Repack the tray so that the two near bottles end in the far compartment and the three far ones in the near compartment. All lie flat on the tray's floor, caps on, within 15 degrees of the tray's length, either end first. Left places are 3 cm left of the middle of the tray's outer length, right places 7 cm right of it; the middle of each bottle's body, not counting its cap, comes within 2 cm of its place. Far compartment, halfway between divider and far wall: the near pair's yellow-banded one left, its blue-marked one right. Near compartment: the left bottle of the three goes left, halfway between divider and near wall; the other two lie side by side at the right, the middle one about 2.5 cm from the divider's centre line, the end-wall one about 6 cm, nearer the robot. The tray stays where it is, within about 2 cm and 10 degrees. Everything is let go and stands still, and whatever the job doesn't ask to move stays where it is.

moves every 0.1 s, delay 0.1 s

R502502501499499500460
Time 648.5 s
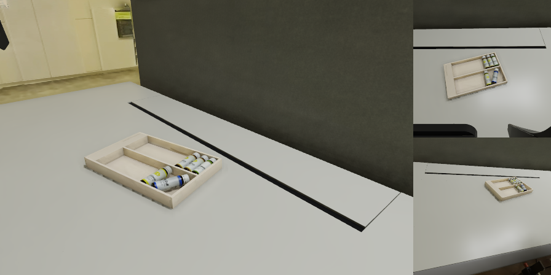C525 R430511347557566548563501423074

R503504502497498500460
R510511506495497500462
R516518510493496500484
R525529514491495501505
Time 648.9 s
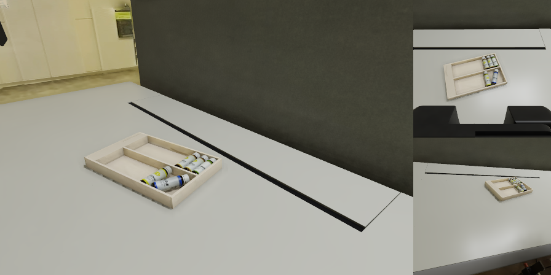C525 R431511348557566548564500423023

R529536517491494501500
R525529514493495500500
R526527516494495499500
R529525517494495498500
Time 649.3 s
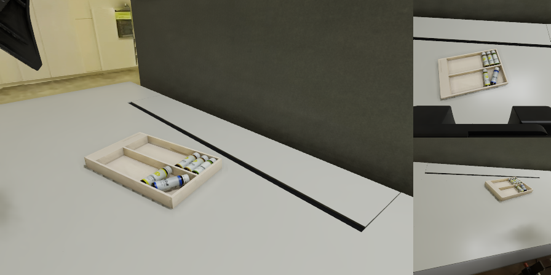C525 R438521352554571545567496426021

R530526517494495498500
R531531518494495499500
R531533517493495499500
R530529516494496499500
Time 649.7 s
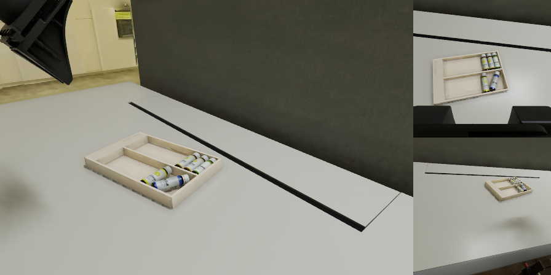C525 R446529358552573544570493429021

R531530516494496499500
R532531516493496499500
R531530514493496499500
R531533513493496499500
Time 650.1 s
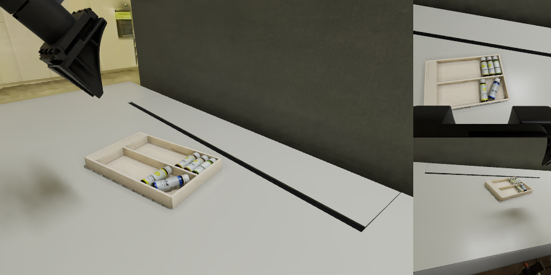C525 R455536365551575543573489432021

R531536512492496500500
R530535512492496500500
R531537513492496500500
R531539512492496500500
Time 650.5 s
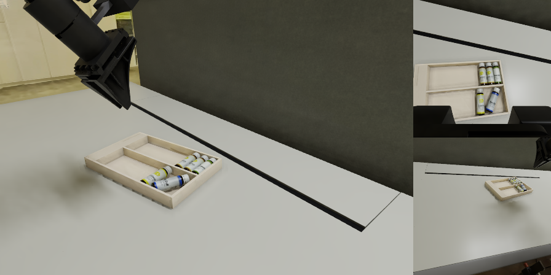C525 R463544370549576541575486436021

R530539511492497500500
R530542510491497500500
R530543509490497501500
R528543509490497501500
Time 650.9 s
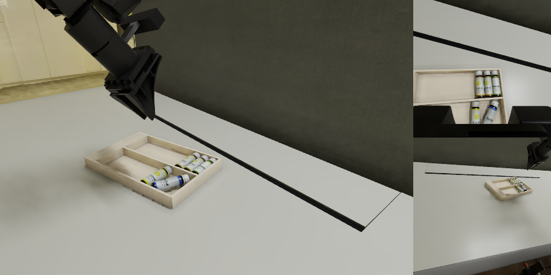C525 R474551377550577540577482438021

R523543505489496503500
R515544500488497505500
R510542497488497506500
R504540493488498506500
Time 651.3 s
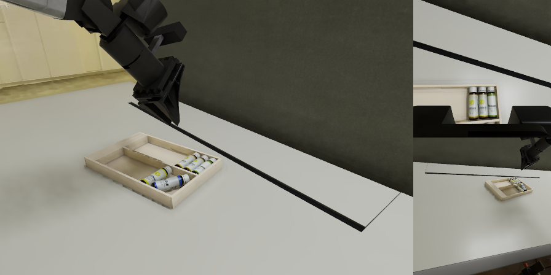C525 R483557384551576540578478441021

R499540489489498507500
R497540488489498507500
R496539488490498506500
R496538489490499506500
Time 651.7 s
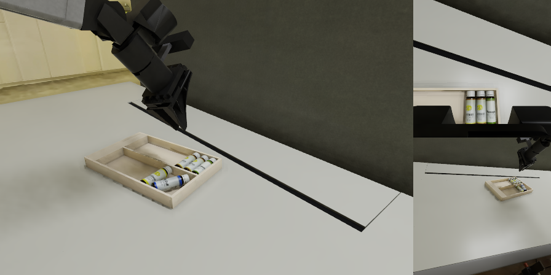C525 R485560385551577539579477443021

R496537489490499506500
R497536490491499506500
R495537489491499506500
R494535488491499506500
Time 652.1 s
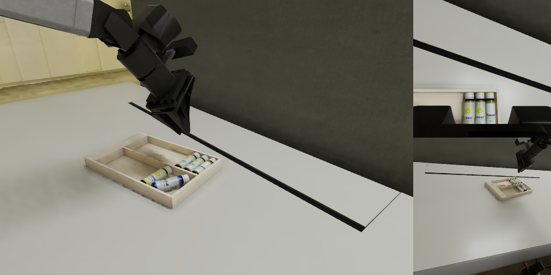C525 R487563385550578538579476444021

R493533488491499506500
R493530488492499506500
R492528488492499506500
R492528488492499506500
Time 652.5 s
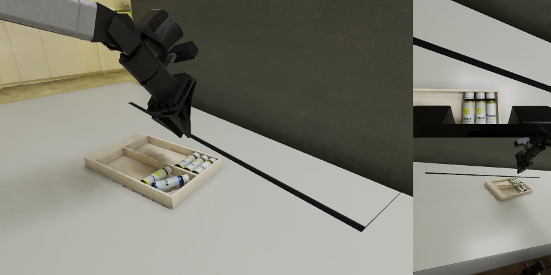C525 R487564385550578537579476444021

R492528488493499506500
R492526489493500505500
R493520491495500504500
R496511493497500503500
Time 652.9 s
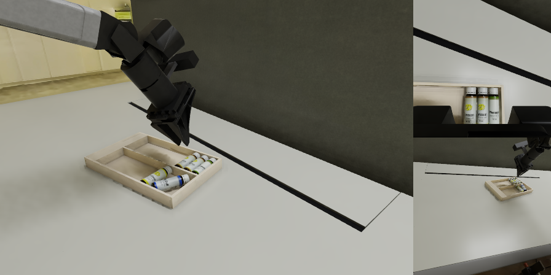C525 R485570383547582533581476446021

R498504496
R499502498
hold
hold
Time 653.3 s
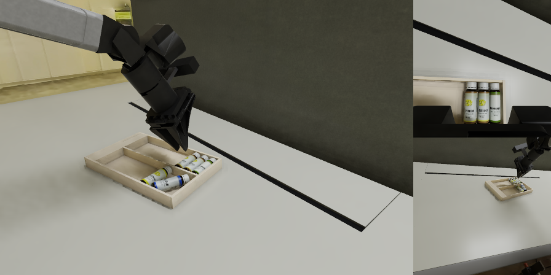C525 R485571382546583532581476446021

hold
hold
hold
hold
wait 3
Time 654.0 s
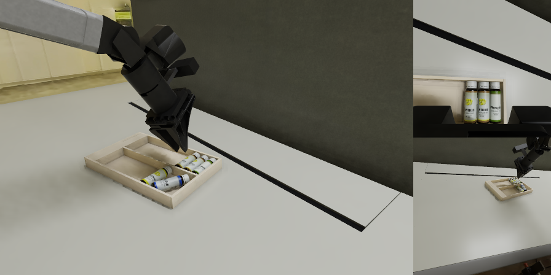C525 R485572382545583532581476446021

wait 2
R506503505502500497500
R511506509503500495500
R515511513505500494500
R518514515506500493500
R517511514505500493500
R515508513505500493500
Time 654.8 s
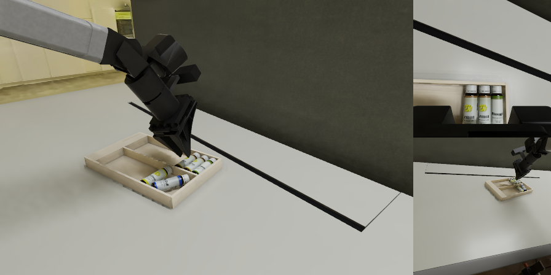C525 R487577383547582533581475446021

R514503512505500493500
R513500512505500494500
R511500510504500495500
R509504508503500496500
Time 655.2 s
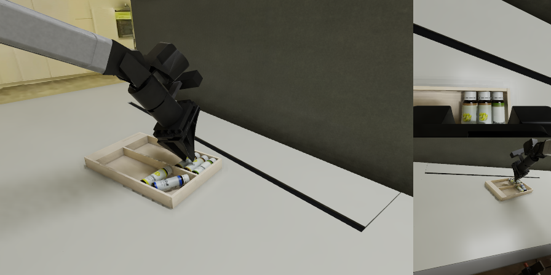C525 R489579385550579535580474445021

R508506507502500497500
R507508507502500497500
R505509506
R505509506
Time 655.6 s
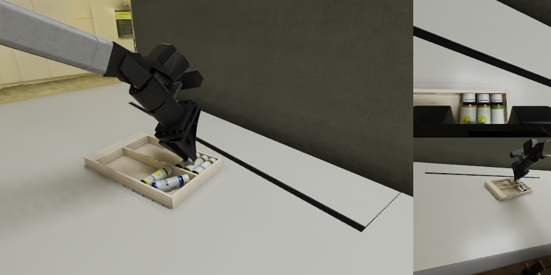C525 R490579385551579535579473445021

R505509505
R504509504
R503509504
R502509504
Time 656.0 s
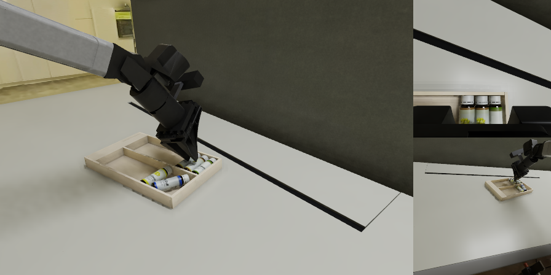C525 R491579385552577535578472445021

R501508503
R499506502
R498502501
R499495502
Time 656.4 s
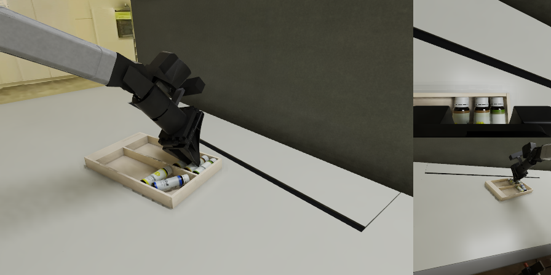C525 R491583385553577535578472445023

R500494502
R500494502
R500494502
R500494502
R500494502
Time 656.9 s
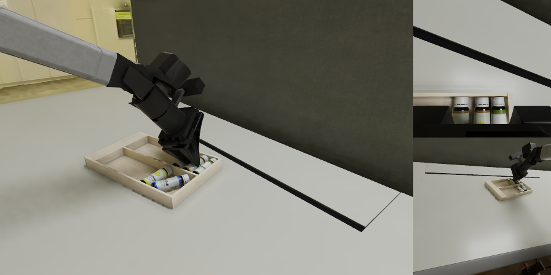C525 R491583385552578535579472445022

R501494501
R501494501
R502494502
R502494501
R502495501
R502495501
R502495501
R502496501
R501496501
R501496501
R501496501
R499495503500500500527
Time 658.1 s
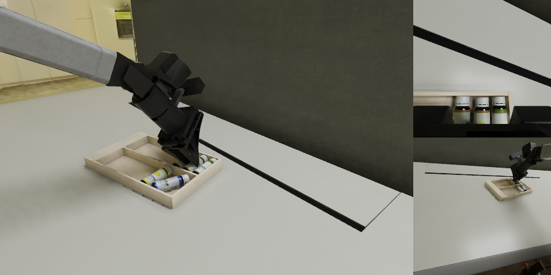C525 R491583385552578535579473445022

R496495505500500500527
R496495505500500500534
R497497501499500500515
R499496498499501500509
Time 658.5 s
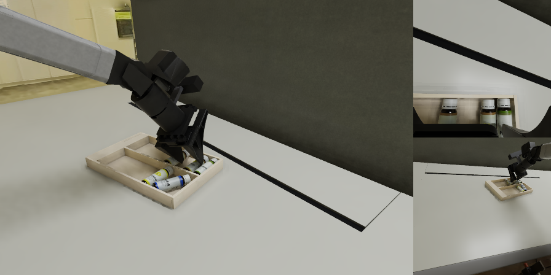C525 R490582387551578537580474445070

R501495497
R499487498499501499493
R498479499500501499492
R497472499500501499483
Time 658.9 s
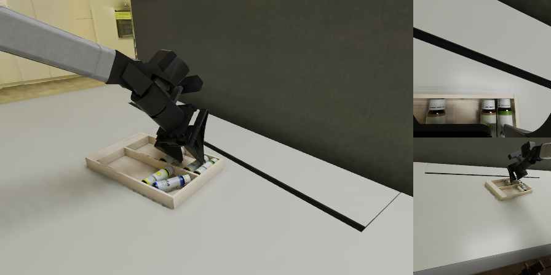C525 R490582387551578537579474445056

R496464500500501498489
R492465501503500502486
R488470503505500505500
R483479502506500509495
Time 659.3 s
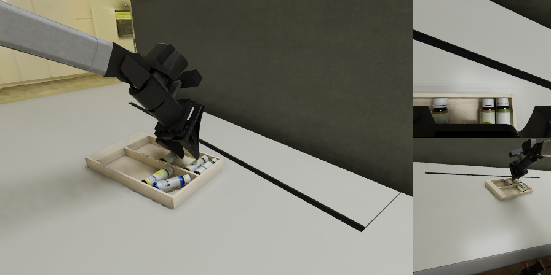C525 R489577388550578538579476444032

R479487501506500511506
R479491500505499512500
R480492498505499511500
R482491497504499510500
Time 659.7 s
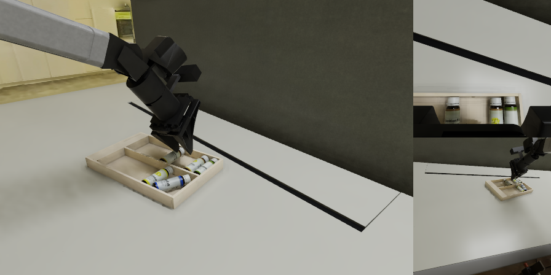C525 R484577390543580542581486444038

R486490497503500508500
R487489496504500508500
R487489496504500508500
R487489496505500509500
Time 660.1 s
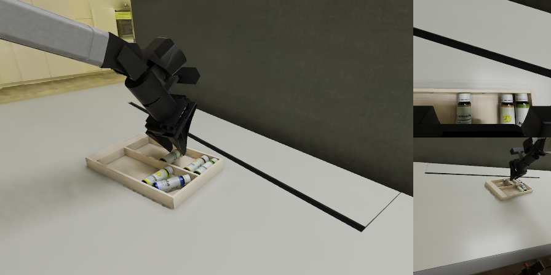C525 R481577391537581545583494444038

R490489494504500507500
R493489493503500505500
R495489492501501503500
R496489492
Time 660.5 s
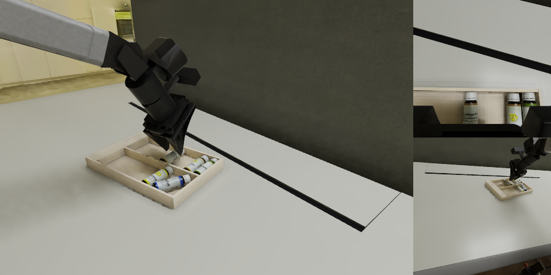C525 R479577391533581548583499444038

R496489493
R496489493
R498490494
R500493496
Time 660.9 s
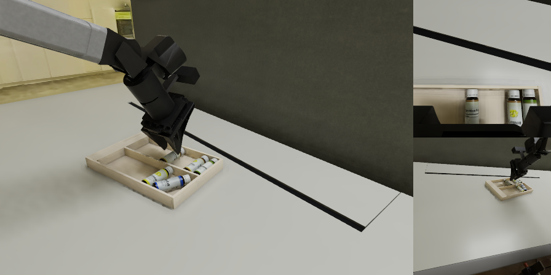C525 R478575390533581548583500444038

R500499497
R498504498
R497506499
R497505499
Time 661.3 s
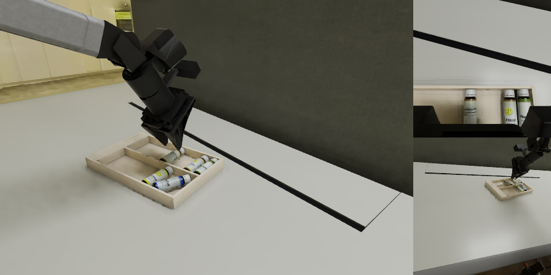C525 R479573389533581548582500443038

R499504500
R499503501
R500502501
R500502501
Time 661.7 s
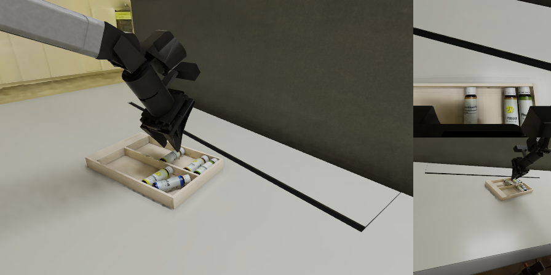C525 R478574389533582548582500443038

R500502501
R500502501
R501502501
R501502501
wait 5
R496507510501499500500
R492511518501498499500
R490514522
R490515523
R495520518501498498500
R502525511
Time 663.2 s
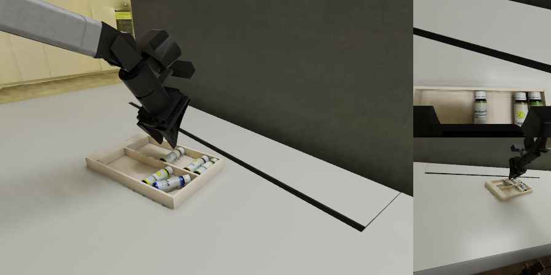C525 R475574395531581550584501446038

R507527506
R507526504500500498500
R507522504
R509516504501500497500
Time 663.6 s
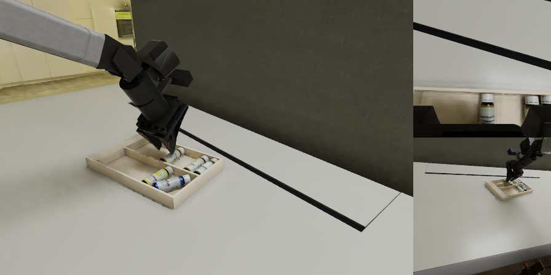C525 R474580396530581549584501446038

R509515505501500497500
R508519504
R506518503
R506514503
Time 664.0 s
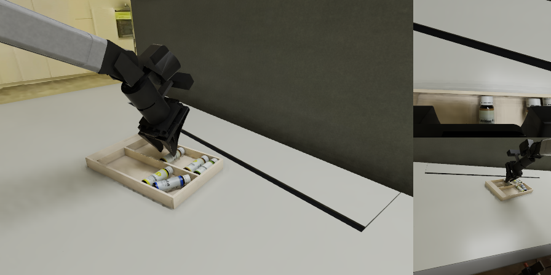C525 R475582396531581550584501446038

R506509503501500497500
R507507503501500497500
R506508503501500497500
R505509502
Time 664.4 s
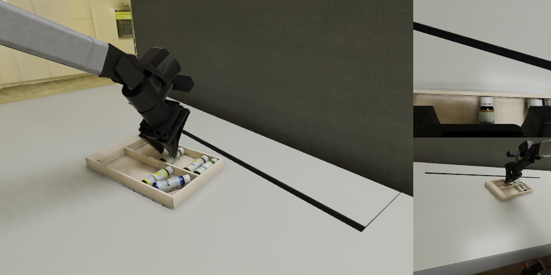C525 R475582397532580551584501446038

R504509501
R502510499
R500508498
R500504498
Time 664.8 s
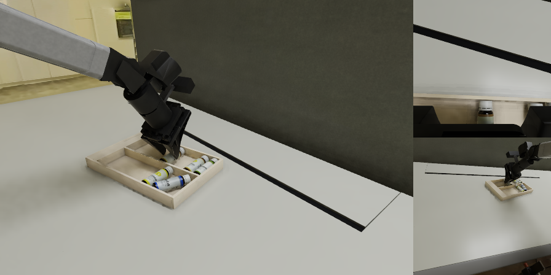C525 R476584397532580551584500446038

hold
hold
hold
hold
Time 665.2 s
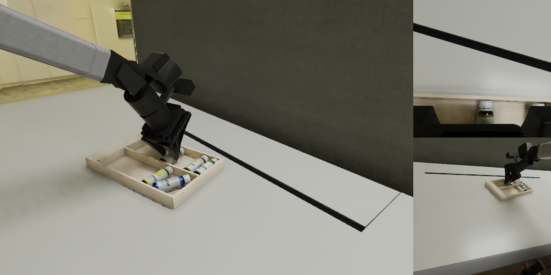C525 R476584397533579551584500446038

R500500499499500500471
R499500499499500500471
R499500499500500500485
R499500499500500500490
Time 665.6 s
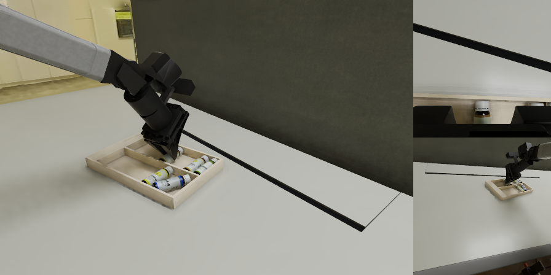C525 R476584397533579551584500446020

R499500499500500500490
R499500499500500500490
R500490500
R501481501501500499490
R500471501
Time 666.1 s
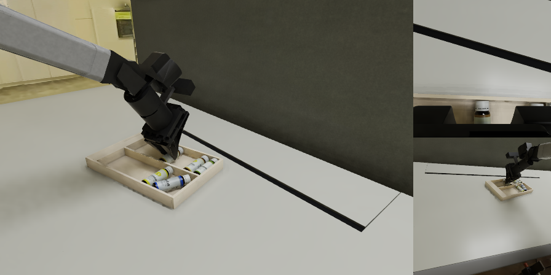C525 R477584397533579551584500446020

R500461500502500498490
R501452501503500497490
R501442501503500496490
R503436503505500495490
R504434504505500494490
R503439503505505495490
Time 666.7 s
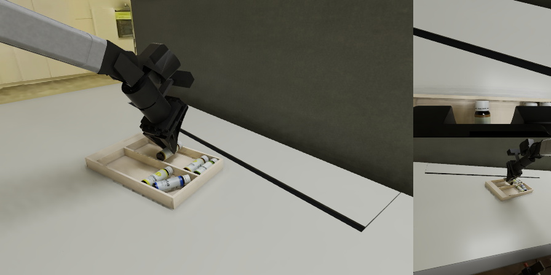C525 R477577398535578552584499446020

R501447501503510497490
R497456497502517500490
R493462496501524503490
R487465496501527504490
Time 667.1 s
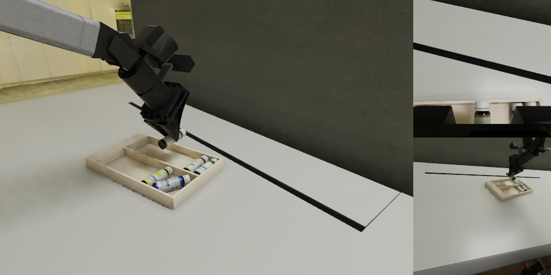C525 R478571396541577548577498436020

R484466496501529504490
R483464495501531503490
R483464493501532502490
R483465491501533501490
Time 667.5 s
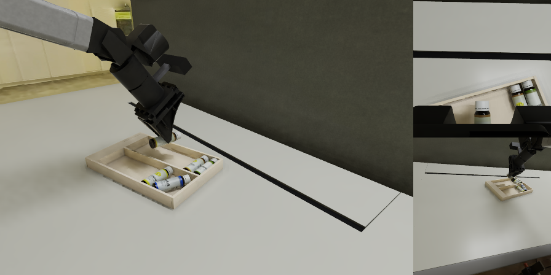C525 R473571395548581533559498419020

R483467490501533501490
R483468489501533500490
R482468489501533499490
R483466489503533497490
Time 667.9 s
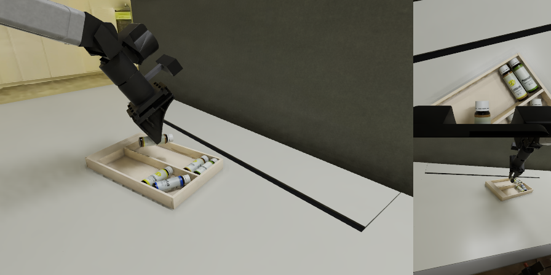C525 R468571392553583515533495406020

R483465491504533496490
R484464491505533495490
R484464491506533494490
R484465490506532494490
